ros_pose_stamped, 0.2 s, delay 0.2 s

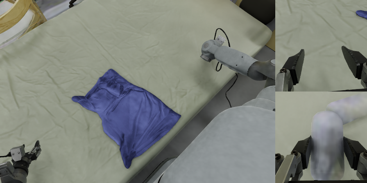R 338 -786 69, 8 -58 -81, -99 -14 0, 48. L 570 319 170, 67 -31 -67, -43 -90 -1, 60. Camera 118 65 1093, 31 -29 -91, -68 -73 0
right_pose: {position: {x: 0.3384, y: -0.7856, z: 0.0690}, orientation: {x: 0.721, y: -0.623, z: 0.230, w: 0.200}}
right_gripper: {position: 0.0478}
left_pose: {position: {x: 0.5701, y: 0.3189, z: 0.1703}, orientation: {x: 0.892, y: -0.202, z: 0.396, w: 0.086}}
left_gripper: {position: 0.0598}

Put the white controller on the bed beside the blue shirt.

right_pose: {position: {x: 0.3415, y: -0.7409, z: 0.0697}, orientation: {x: 0.755, y: -0.582, z: 0.240, w: 0.185}}
right_gripper: {position: 0.0028}
left_pose: {position: {x: 0.5700, y: 0.3188, z: 0.1703}, orientation: {x: 0.892, y: -0.202, z: 0.395, w: 0.086}}
left_gripper: {position: 0.0605}
